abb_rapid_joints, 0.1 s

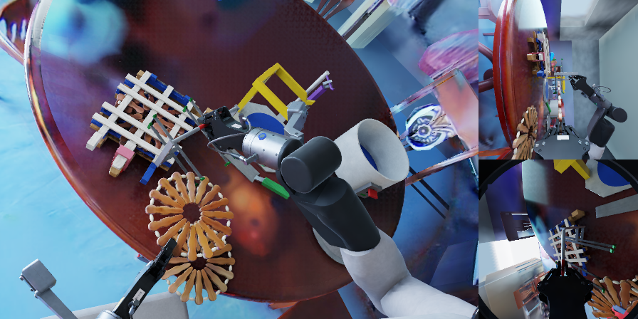R joints 19 33 -35 -120 116 -19 -71, 466 -86 181, 67 27 -70, -61 -35 -71, 8. L joints 11 48 66 -110 -110 -23 -31, 251 -6 109, 71 -71 -1, 0 -1 100, 6. Camera 136 197 697, 38 -51 -77, -22 -86 46
T_ROB_R: MoveAbsJ [18.6,32.5,-34.5,-120.5,116.2,-18.8,-70.9], vmax, fine, tool0;
T_ROB_R: g_MoveTo 8.0;
T_ROB_L: MoveAbsJ [10.8,48.0,65.9,-110.1,-110.4,-22.5,-30.7], vmax, fine, tool0;
T_ROB_L: g_MoveTo 5.9;

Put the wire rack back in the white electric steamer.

T_ROB_R: g_MoveTo 0.0;
T_ROB_L: MoveAbsJ [7.4,43.9,65.8,-107.6,-110.3,-20.7,-29.0], vmax, fine, tool0;
T_ROB_L: g_MoveTo 0.0;
